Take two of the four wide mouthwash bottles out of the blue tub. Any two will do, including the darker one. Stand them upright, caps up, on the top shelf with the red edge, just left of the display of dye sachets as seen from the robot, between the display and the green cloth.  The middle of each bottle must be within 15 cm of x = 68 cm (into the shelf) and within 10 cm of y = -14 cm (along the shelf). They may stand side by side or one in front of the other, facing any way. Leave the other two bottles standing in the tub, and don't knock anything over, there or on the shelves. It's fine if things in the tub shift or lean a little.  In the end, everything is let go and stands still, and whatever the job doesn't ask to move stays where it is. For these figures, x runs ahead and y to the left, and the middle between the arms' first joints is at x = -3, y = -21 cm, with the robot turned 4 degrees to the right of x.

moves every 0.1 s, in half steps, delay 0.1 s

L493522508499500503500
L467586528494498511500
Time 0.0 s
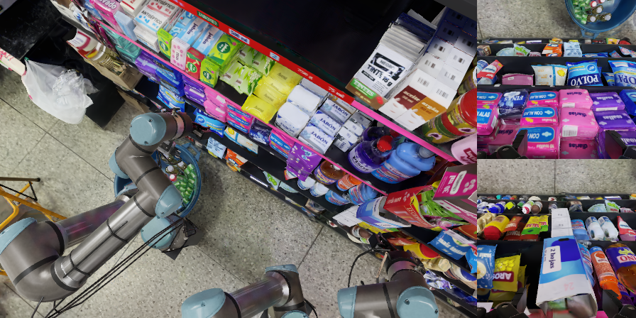C576 R615743248529587541417501555087 L468749344526588539416501554088

L422678551487496524500
L361782561474494536500
L373750549476494530500
L398690531481496522500
L355734504473494523500
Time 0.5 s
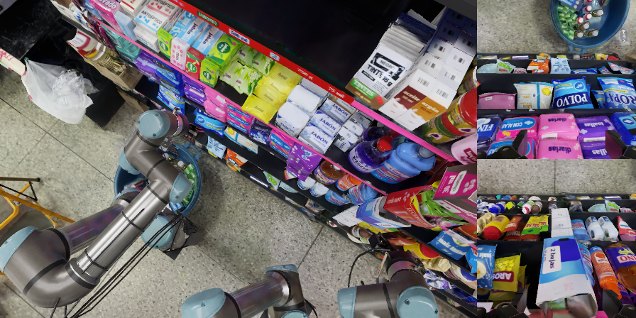C576 R615743248529587541417501555087 L456774351515593533415495552088

L386678495479496516500
L323754459468494521500
L357702460474496516500
L315752411465494516500
L356690420472496511500
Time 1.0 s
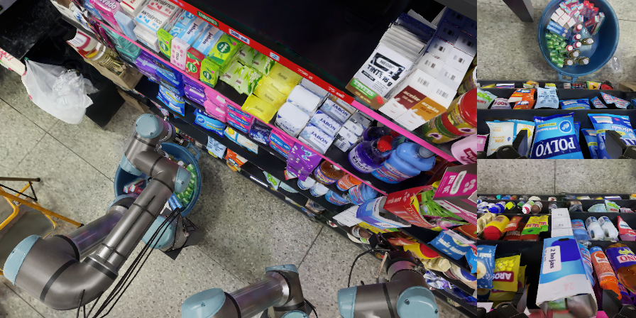C576 R615744248529587541417501555087 L435806349504598521414493551088

L338714376467494509500
L381656398476496504500
L381658374472496502500
L404628385478496499500
L431592411482496499500
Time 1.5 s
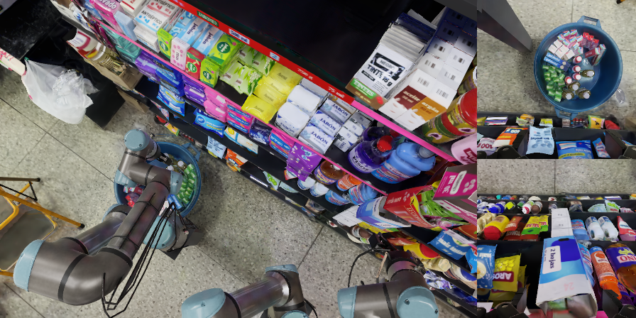C576 R615744248529587541417501555087 L414834334500600506413497550088

L458558440488498499500
L478532466494498501500
L490516483
L494508492
L497504497
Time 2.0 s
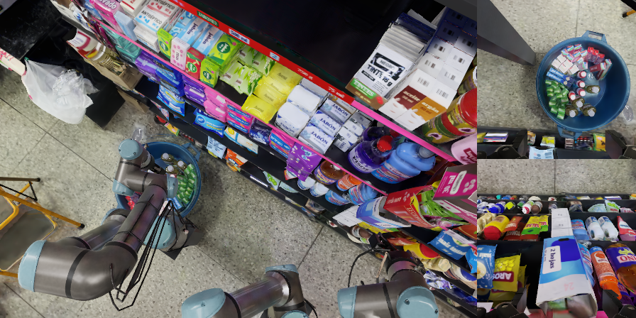C576 R615744248529587541417501555087 L407844325500600500413500549088

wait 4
L502498504
L502498514
L501498532
L503500556
L503504580502498499500
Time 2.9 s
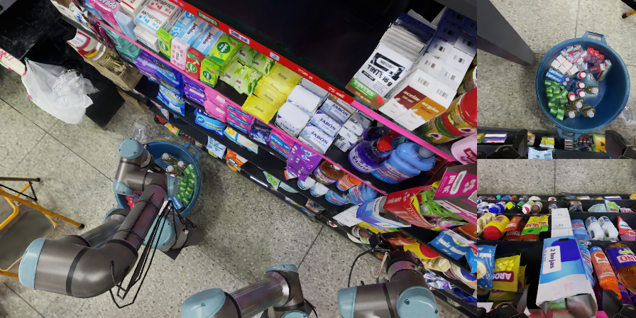C576 R615744248529587541417501555087 L407844326499600500413500549088

L503510604
L501520627500496500500
L499534648
L495554665499494498500
L491576680
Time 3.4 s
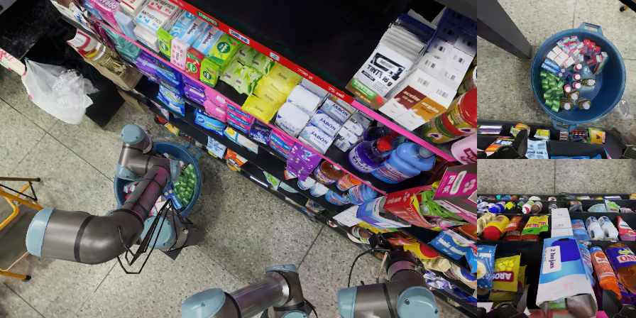C576 R615744248529587541417501555087 L407846342499600500412500547088

L485602689500494500500
L478630694500494500500
L471660693500494500500
L475634648
L470658641500494500500
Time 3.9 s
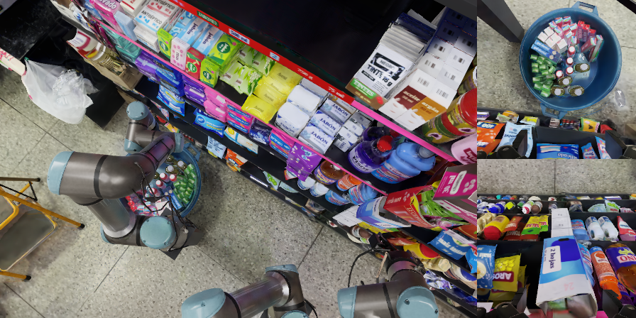C576 R615744248529587541417501555087 L405861370500600500410500544088

L464684633500494500500
L455720633500494500500
L462682601
L457708590500494500500
L452730574
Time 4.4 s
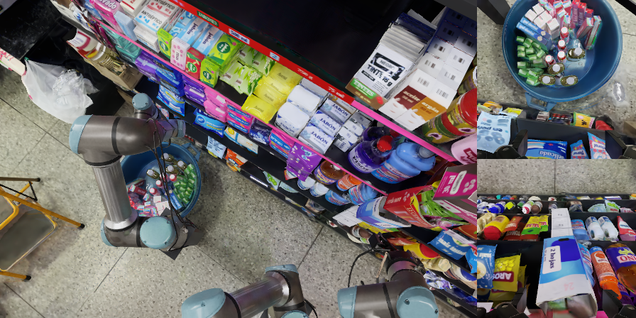C576 R615744248529587541417501555087 L399888390500600500409500542088

L447764562500494500500
L455716542
L454734525500494500500
L452744506
L450764487500494500500
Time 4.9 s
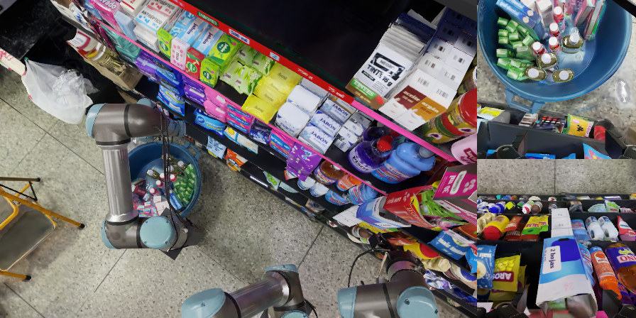C576 R615744248529587541417501555087 L393922399500600500408500539088

L459712483
L461714467
L463712453500496500500
L464718440
L466714430500496500500
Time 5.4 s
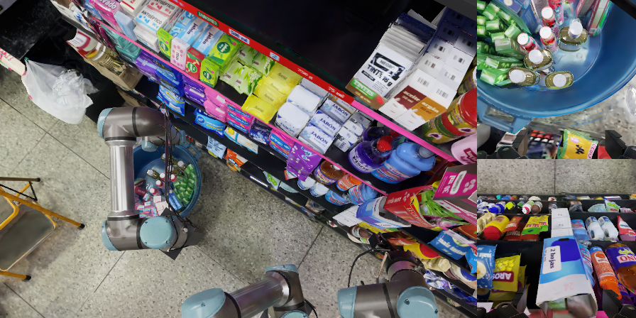C576 R615744248529587541417501555087 L386956396500600500407500537088

L471698425
L476670427
L480636437500496500500
L487598451
L492562468
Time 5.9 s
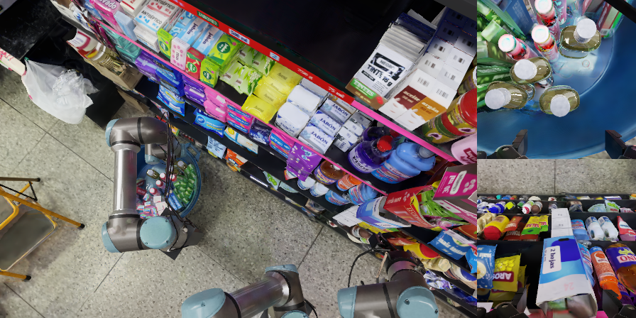C576 R615744248529587541417501555087 L382984386500600500406500535088

L495536480
L498518490
L499510494
L499504498
hold
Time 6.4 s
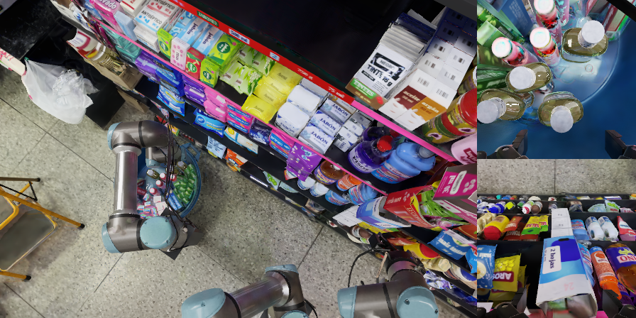C576 R615744248529587541417501555087 L381989383500600500406500534088

hold
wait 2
R489500505 L502512499500498500470
R479502512502498499500 L502524499500494500470
R468502517 L502534499500492500470
R461502520504496498500 L502542499500490500490
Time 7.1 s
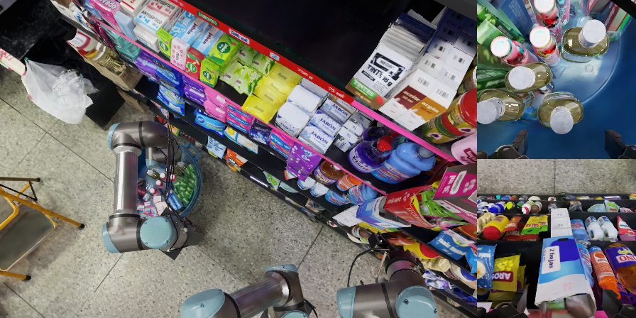C576 R614743248529586541417501555087 L381991383500600500406500533079

R457502522505496498500 L502544499500490500487
R455502522505496498500 L502546499500488500500
R456502524505496498500 L502548499500488500500
R456502524505496498500 L502548499500488500500
R463502519 L502538499500490500500
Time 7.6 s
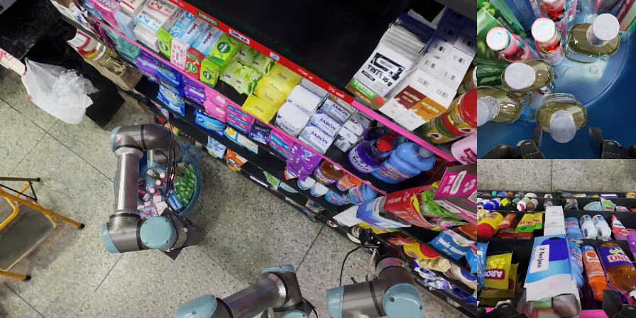C576 R608744251529585544416501554087 L381997383500600500404500528057

R464502518 L502536499500494500500
R464502518504498498500 L502536499
R468502517 L502530499
R472502515504498498500 L502526499
R470502516 L502520499500500500460
